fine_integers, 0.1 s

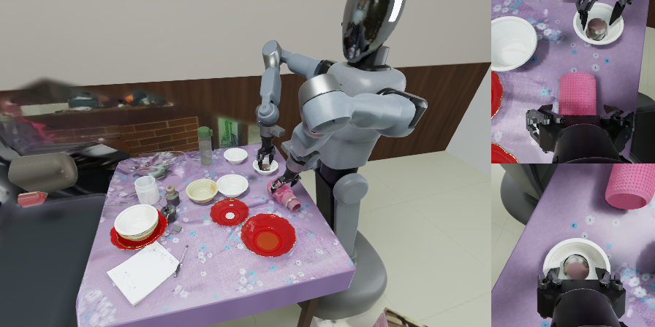R 257 -239 34, 0 1 -100, 87 50 1, 73. L 248 -20 48, 9 -33 -94, -96 -27 1, 103. Camera 605 775 773, -19 -81 -56, -97 23 0
25667,-23900,3398,15734,27190,148,7260,24841,-2034,4791,23131,-17475,4028,10320

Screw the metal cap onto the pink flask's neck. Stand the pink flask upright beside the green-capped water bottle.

25636,-24082,2692,15733,27179,71,7248,24834,-2242,4149,23107,-17529,4053,10320
